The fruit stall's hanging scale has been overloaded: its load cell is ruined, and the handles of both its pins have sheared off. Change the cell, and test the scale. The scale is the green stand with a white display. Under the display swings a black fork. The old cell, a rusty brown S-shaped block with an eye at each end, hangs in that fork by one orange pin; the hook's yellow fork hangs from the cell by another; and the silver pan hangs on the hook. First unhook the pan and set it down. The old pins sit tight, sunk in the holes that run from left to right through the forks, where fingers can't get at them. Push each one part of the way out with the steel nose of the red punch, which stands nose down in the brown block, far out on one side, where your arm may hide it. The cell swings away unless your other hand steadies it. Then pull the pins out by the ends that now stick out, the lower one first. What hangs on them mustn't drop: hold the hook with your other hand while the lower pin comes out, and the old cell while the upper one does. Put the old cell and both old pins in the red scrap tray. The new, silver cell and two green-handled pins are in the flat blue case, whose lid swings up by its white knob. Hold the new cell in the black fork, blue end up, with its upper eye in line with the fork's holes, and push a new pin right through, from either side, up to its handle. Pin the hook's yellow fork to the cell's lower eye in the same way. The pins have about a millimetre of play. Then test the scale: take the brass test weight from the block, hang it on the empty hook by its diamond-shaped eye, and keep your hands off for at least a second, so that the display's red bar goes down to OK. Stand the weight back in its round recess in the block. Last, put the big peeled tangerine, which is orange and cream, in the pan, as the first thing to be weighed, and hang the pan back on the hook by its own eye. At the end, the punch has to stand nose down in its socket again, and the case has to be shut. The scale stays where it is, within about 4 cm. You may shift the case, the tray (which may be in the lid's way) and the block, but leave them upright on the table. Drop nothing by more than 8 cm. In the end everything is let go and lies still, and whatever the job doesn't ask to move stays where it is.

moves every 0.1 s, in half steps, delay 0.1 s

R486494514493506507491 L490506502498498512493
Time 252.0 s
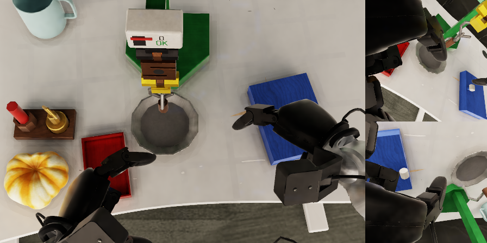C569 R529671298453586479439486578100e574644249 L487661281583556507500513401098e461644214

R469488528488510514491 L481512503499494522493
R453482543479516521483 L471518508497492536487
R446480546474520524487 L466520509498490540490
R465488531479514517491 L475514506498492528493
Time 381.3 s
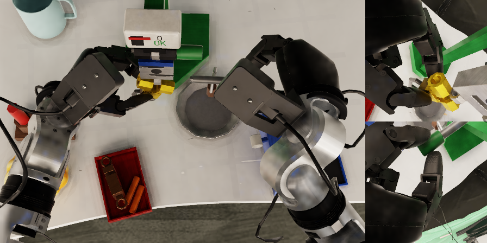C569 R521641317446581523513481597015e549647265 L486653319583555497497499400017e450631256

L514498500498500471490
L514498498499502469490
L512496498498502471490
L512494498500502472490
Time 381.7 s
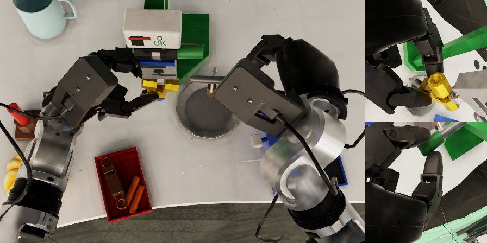C569 R521641317446581523514481597015e549647265 L488653319591541497497499400017e452634256

L512494498500502472490
L512494498500502472490
L509494497499500478490
L504492499498500484490
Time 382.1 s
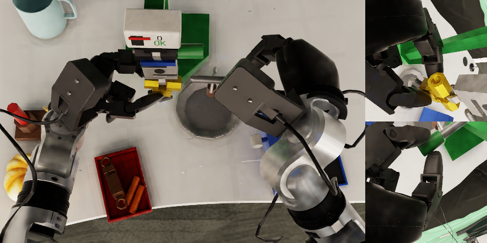C569 R521641317446581523514481597015e549647265 L489651319596527497497499400017e454635256

R496500499 L502490498498502488490
R492500499 L502490498500502488490
R488500500 L502490498499502492490
R486500500 L504490499501502494490
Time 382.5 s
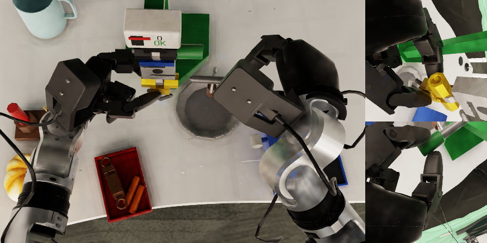C569 R520641317446581523514481597015e548646265 L489650320597522498498499400017e455636256

R486500502 L505492497
R486500502 L503490496
R490500502 L505494497
R496500501 L505498497
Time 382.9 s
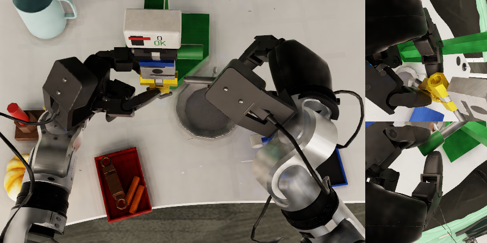C569 R518641317446581523513481597015e547646265 L489649320598522497497499400017e454636256

L504500499
L505500497
L504500499
L504500499
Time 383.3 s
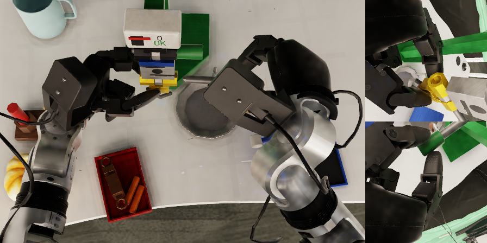C569 R518641317446581523514481597015e546646265 L489649320598521497497499400017e454636256

L504500499
L504500499
hold
hold
